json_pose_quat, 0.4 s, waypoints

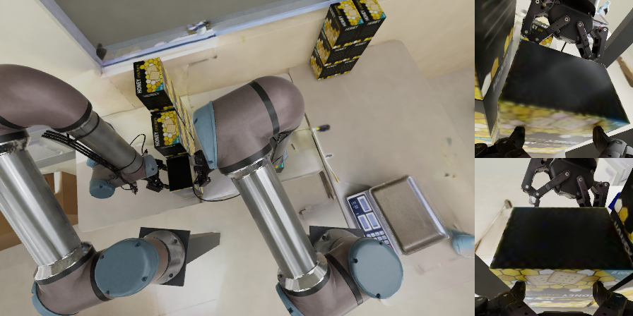R 315 233 194, -14 62 -78, 98 20 -1, 88. L 291 337 194, -12 -69 -72, -92 -18 34, 88. Camera 83 1 1175, 29 4 -96, -1 -100 -4
{"right": {"position": [0.315, 0.233, 0.194], "rotation": [0.262, -0.595, -0.730, -0.207], "gripper": 0.088}, "left": {"position": [0.291, 0.337, 0.194], "rotation": [0.341, 0.752, -0.540, 0.162], "gripper": 0.088}}

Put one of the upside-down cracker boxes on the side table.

{"right": {"position": [0.315, 0.238, 0.219], "rotation": [0.265, -0.592, -0.730, -0.215]}, "left": {"position": [0.292, 0.332, 0.218], "rotation": [0.340, 0.751, -0.541, 0.167]}}
